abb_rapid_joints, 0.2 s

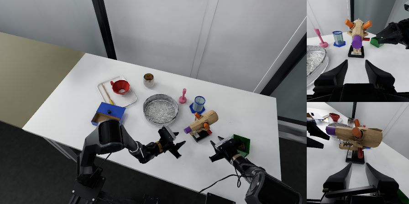R joints -14 94 -23 -71 -52 13, 319 -219 106, 68 56 -47, 70 -68 22, 35. L joints -58 114 -37 -21 -55 4, 287 -48 82, 72 -60 -35, -63 -77 3, 49. Camera -109 -50 928, 55 19 -82, 33 -95 -1
T_ROB_R: MoveAbsJ [-14.1,93.8,-22.8,-70.5,-51.6,12.6], vmax, fine, tool0;
T_ROB_R: g_MoveTo 34.8;
T_ROB_L: MoveAbsJ [-57.6,113.8,-37.0,-20.6,-55.2,4.3], vmax, fine, tool0;
T_ROB_L: g_MoveTo 48.6;

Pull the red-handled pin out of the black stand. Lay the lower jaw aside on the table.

T_ROB_R: g_MoveTo 33.5;
T_ROB_L: MoveAbsJ [-57.2,115.8,-39.2,-20.3,-56.3,5.4], vmax, fine, tool0;
T_ROB_L: g_MoveTo 49.7;
